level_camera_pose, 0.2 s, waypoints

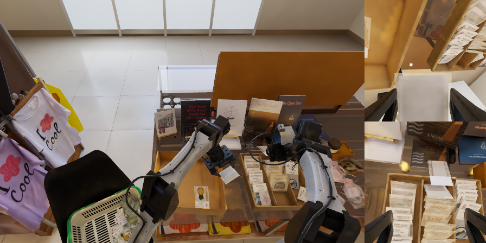R 407 676 451, 0 82 58, 99 -7 11, 78. L 180 696 371, 47 87 -16, 83 -38 40, 60. Camera 876, 1 74 67, 100 -2 0
R602669363500582558599493511078 L545674343547587484583462540060

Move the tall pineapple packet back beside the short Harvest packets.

R606674368496582557599498510077 L545674343547587484583462540054
